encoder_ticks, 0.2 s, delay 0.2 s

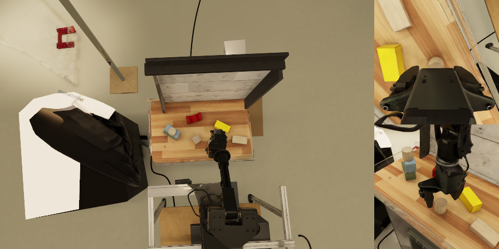R joints -5 1 44 2 45 114, 233 -15 53, 0 1 -100, -86 51 0, 51. Camera 172 86 910, 16 -1 -99, -5 -100 0
1996,2063,2551,2072,2555,3348,51

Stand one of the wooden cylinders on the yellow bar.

2005,2060,2549,2070,2558,3350,52
